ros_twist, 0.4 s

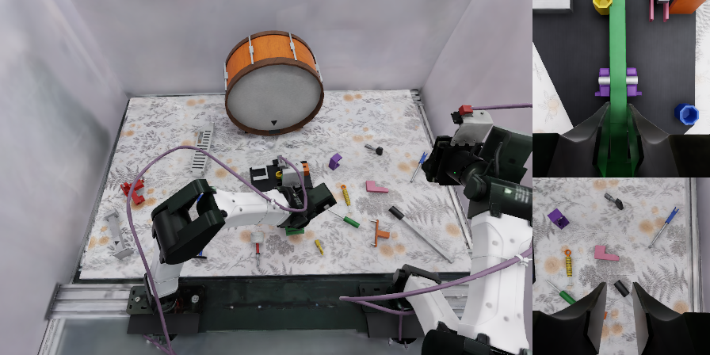R 256 -355 261, 82 1 -57, 1 -100 0, 25. L 269 -29 42, 73 8 -67, 12 -99 2, 16. Camera -126 23 853, 51 2 -86, 0 -100 -2

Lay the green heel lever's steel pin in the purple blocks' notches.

right_twist: {linear: {x: 0.000, y: 0.000, z: 0.000}, angular: {x: 0.00, y: 0.00, z: 0.00}}
right_gripper: {position: 0.025}
left_twist: {linear: {x: 0.001, y: -0.001, z: -0.001}, angular: {x: 0.00, y: 0.00, z: 0.00}}
left_gripper: {position: 0.028}
